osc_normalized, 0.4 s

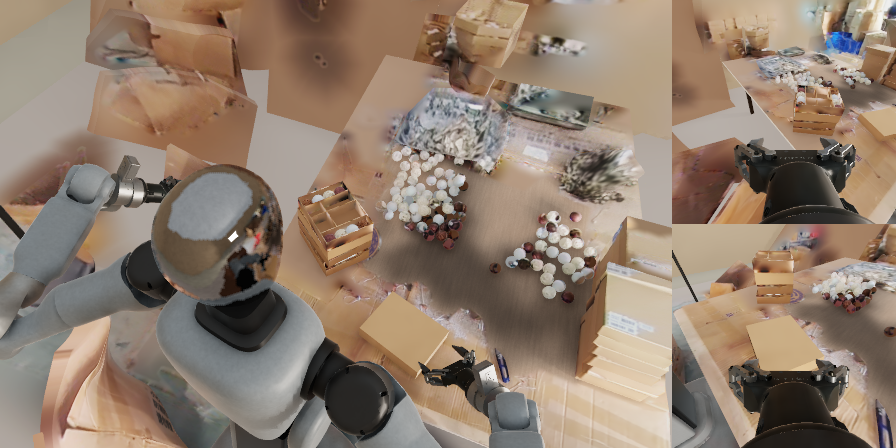R 322 -275 114, 43 67 -60, 85 -53 0, 102. L 298 453 321, 73 -34 -60, -40 -92 3, 102. Camera -228 -316 1273, 53 33 -78, 53 -85 0

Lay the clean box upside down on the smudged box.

[0.029, -0.074, -0.151, -0.100, 0.080, 0.317, -1.00, 0.000, 0.000, 0.000, 0.000, 0.000, 0.000, -1.00]
